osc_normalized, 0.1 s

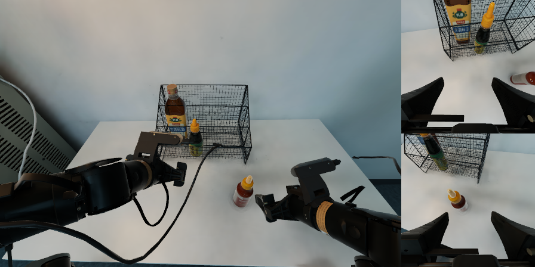R 176 -168 158, 58 23 -78, 28 -96 -8, 88. L 240 127 188, 61 -9 -79, -17 -98 -2, 99. Camera 14 14 555, 69 2 -72, 1 -100 -2

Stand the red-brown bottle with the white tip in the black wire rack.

[-0.023, 0.074, -0.008, -0.022, 0.005, -0.023, -0.76, 0.000, 0.000, 0.000, 0.000, 0.000, 0.000, -1.00]
